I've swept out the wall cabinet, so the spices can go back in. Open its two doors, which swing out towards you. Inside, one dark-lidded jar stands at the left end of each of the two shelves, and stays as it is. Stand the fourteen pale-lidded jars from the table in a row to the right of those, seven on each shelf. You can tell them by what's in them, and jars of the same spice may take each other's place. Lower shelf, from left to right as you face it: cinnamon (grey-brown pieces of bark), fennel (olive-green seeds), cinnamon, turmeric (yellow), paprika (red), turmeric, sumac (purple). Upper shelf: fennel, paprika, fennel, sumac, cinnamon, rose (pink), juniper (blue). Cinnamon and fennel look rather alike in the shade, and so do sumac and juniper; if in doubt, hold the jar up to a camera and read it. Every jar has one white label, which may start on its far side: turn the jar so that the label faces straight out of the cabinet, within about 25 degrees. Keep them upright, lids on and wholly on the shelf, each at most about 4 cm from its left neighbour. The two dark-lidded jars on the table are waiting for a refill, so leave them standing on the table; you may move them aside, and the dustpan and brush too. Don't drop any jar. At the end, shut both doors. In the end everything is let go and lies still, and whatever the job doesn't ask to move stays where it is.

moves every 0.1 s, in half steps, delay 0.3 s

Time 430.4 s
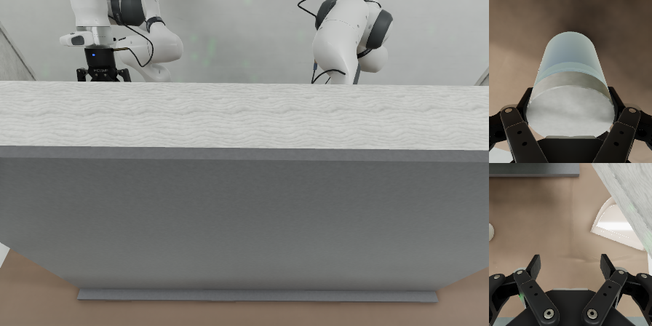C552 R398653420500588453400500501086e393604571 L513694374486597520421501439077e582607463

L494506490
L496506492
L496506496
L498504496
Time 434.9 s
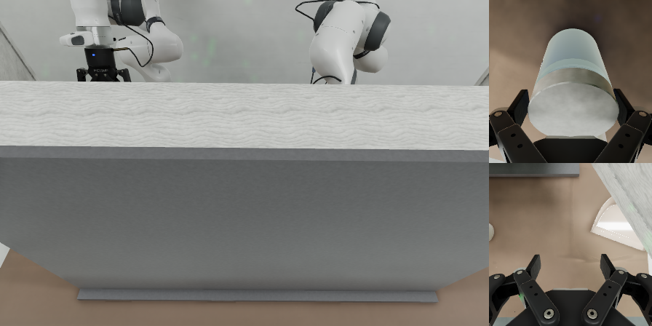C552 R398653420500588453400500501086e393604571 L512700373486597518422500438088e581608462

L500490498
L500474498
L500458496
L502448496
L506428500
L508410502498500498500
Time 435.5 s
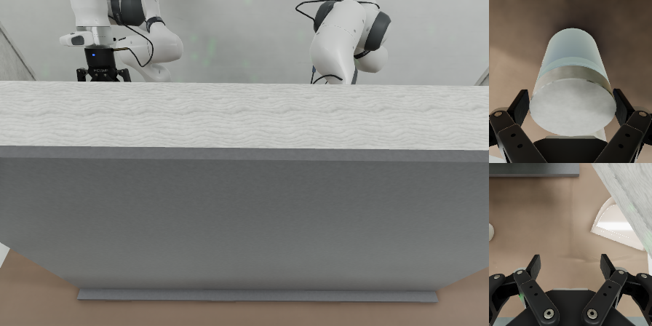C552 R398653420500588453400500501086e393604571 L512698373486597518422500438088e581608462

R522502488504504500500 L524408512496504498500
R544504478508506500500 L540412522494508496500
R582508455514512500500 L570430540492518494500
R616512433518516498500 L596446557492528494500
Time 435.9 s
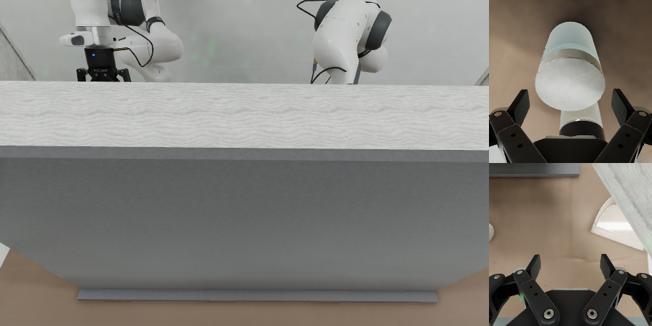C552 R398653420500588453400500501086e393603570 L512688372486597519421500438088e582607463

R645518411524520496500 L627458577490538494500
R661526397526522496500 L647462593488544492500
R669532389526522496500 L659460603484546494500
R673538389524522494500 L663460605480546494500
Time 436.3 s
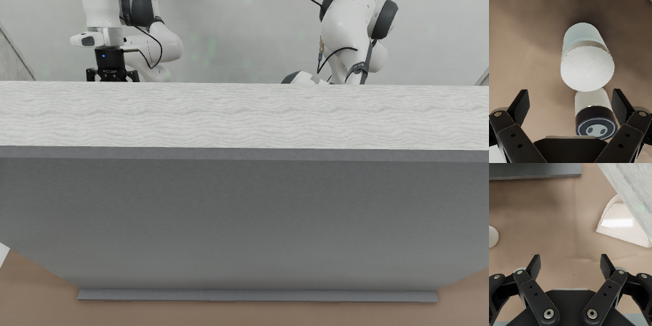C552 R407653418497589455400500507086e395599565 L520677375489598516416500445088e586601468

R675542395520522494500 L663462605476544496500
R675544401514522494500 L663466603474544496500
R677546409510522494500 L661470601472540498500
R679548415504522494500 L659472597470538498500
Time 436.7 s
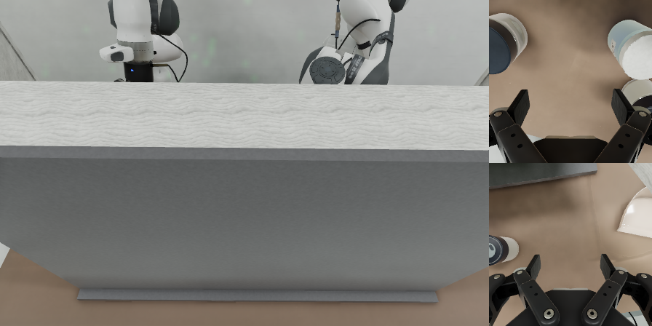C552 R429655406492592462402499518086e402587546 L542670385497599513407502464088e597589484

R677554421498522498500 L659474593466534498500
R673558421492522502500 L659476591464532500500
R671566423484522504500 L659476587460530500500
R673572425480520506500 L659476585458528502500
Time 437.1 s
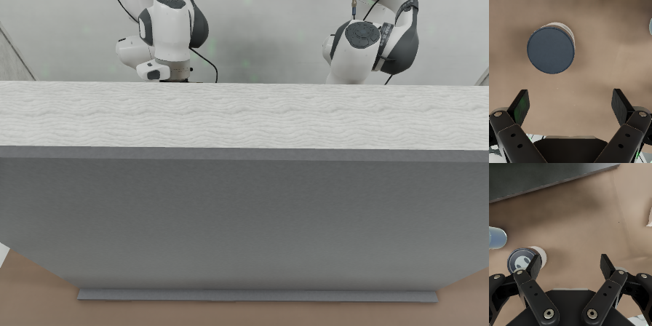C552 R453660396489593466404500529086e410581526 L566663397501600502402502482088e610582506

R676578431474518508500 L657478581454522502500
R680584437472518510500 L655478579452518502500
R680592449468518512500 L645482573450514502500
R684598457464518516500 L634484567450512502500
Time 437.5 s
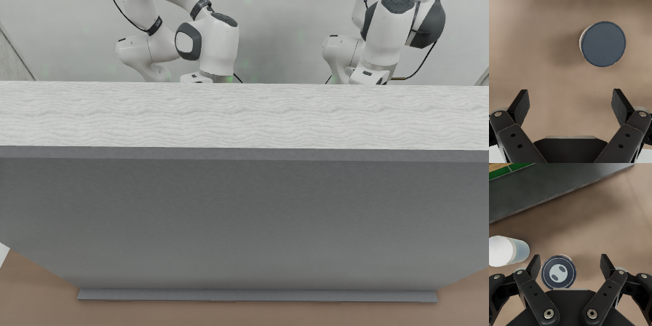C552 R476666388480588457408499540086e418581509 L591658406502599486400501494088e622584531

R672598467464514518500 L604488555456508502500
R658598475466512518500 L580492543462506500500
R630590479472510514500 L540498528472506500500
R604578481478508512500 L514502514480508498500
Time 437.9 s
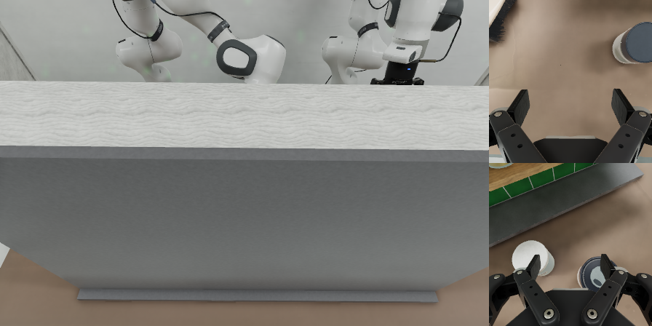C552 R498674383467575442413499549086e428587491 L615654415501594466400500497088e628595556

R568560482488506508500 L498506504486508498500
R544546484496502504500 L494506498490506498500
R528536486 L494504498492506498500
R520532490 L496502498492506498500
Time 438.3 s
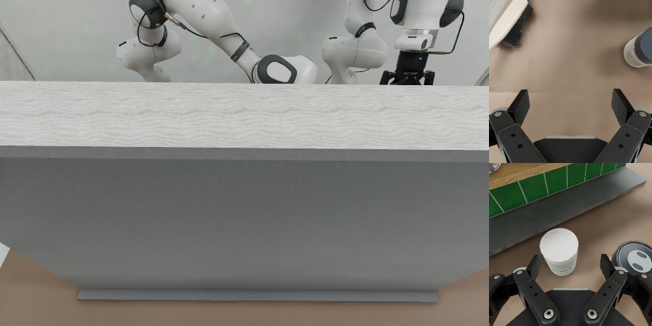C552 R514682382458561433415500553086e442597479 L623652420500590457400499498088e629604568

R518534496 L496502500492506498500
R518536498 L496502504494504500500
R518536500 L498500506
R516530498 L500498506
